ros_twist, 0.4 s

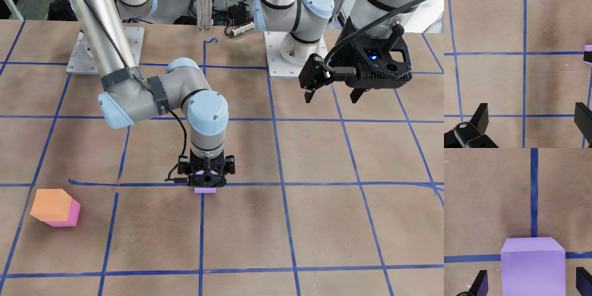R 552 5 58, 0 0 -100, 1 -100 0, 86. L 525 245 366, 0 0 -100, 0 -100 0, 86. Camera 883 -2 795, -50 6 -86, 3 100 6

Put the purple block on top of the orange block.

right_twist: {linear: {x: 0.000, y: -0.001, z: -0.028}, angular: {x: 0.00, y: 0.00, z: 0.00}}
right_gripper: {position: 0.082}
left_twist: {linear: {x: 0.000, y: 0.000, z: 0.000}, angular: {x: 0.00, y: 0.00, z: 0.00}}
left_gripper: {position: 0.086}
